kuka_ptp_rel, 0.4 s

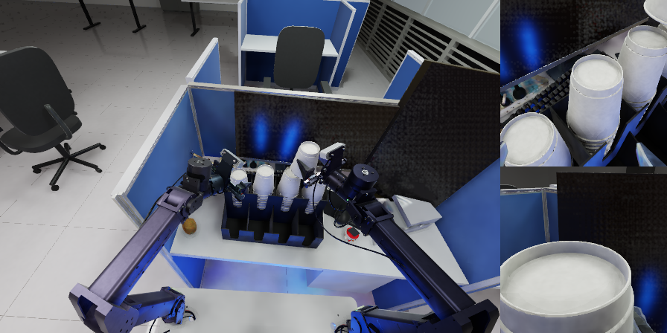R joints 21 78 70 8 -18 -2, 403 -101 403, 78 62 -1, 62 -78 2, 72. L joints -20 73 74 -25 20 10, 358 120 335, 68 -62 -39, -67 -75 1, 84. Camera -83 69 869, 68 3 -74, 7 -100 3

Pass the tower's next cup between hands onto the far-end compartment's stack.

R: PTP_REL {A1 -5.05, A2 -3.36, A3 -8.03, A4 5.06, A5 5.85, A6 0.12}
R: GRIP(65.5)
L: PTP_REL {A1 4.16, A2 -4.50, A3 -12.20, A4 8.36, A5 -2.75, A6 -1.13}
L: GRIP(87.5)
